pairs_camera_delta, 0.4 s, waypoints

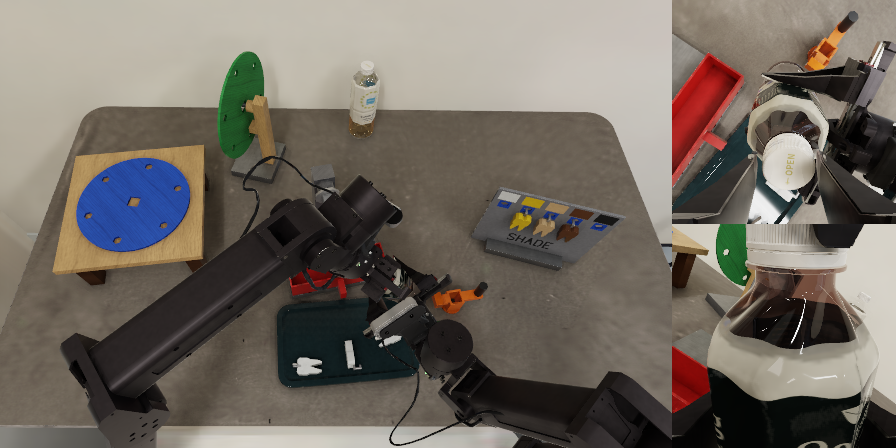R 84 81 771, -43 -73 52, 78 -60 -19, 57. L 58 71 683, 40 27 88, 71 52 -48, 35. Camera 873, 1 -50 -87

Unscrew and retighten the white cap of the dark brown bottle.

R: position x=+1 y=-1 z=+0 rotation rx=+0.1 ry=+0.5 rz=+0.4 grip=-11 | L: position x=+0 y=-1 z=+0 rotation rx=-0.1 ry=-0.1 rz=-0.8 grip=+9
